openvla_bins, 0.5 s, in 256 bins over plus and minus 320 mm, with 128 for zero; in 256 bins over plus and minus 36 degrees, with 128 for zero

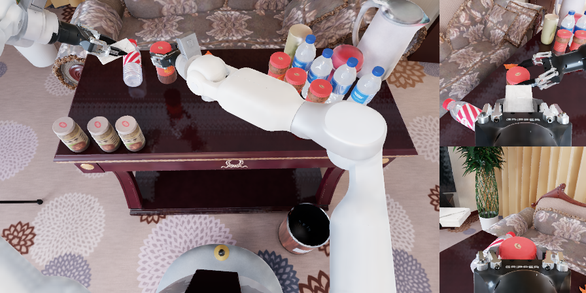R -189 -311 863, -56 -47 68, 80 -52 30, 67. L -285 -280 771, 59 -4 81, 60 70 -40, 50. Camera 764, 0 -50 -87

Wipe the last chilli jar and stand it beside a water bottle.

128 121 115 128 128 128 65 128 128 128 128 128 128 17
